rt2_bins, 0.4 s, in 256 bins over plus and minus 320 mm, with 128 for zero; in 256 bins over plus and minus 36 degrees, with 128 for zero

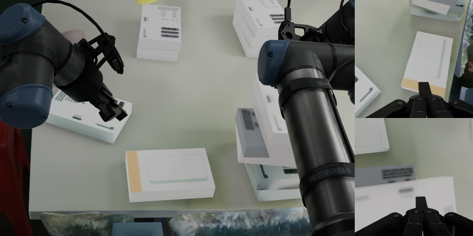R 790 -389 264, 39 20 -90, 92 -14 37, 0. L 738 -37 222, 18 -56 -81, -95 -31 0, 1. Camera 6 0 924, 71 -15 -69, -11 -99 11

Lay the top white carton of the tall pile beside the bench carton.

0 121 92 133 132 145 127 255 128 128 128 128 128 128 254
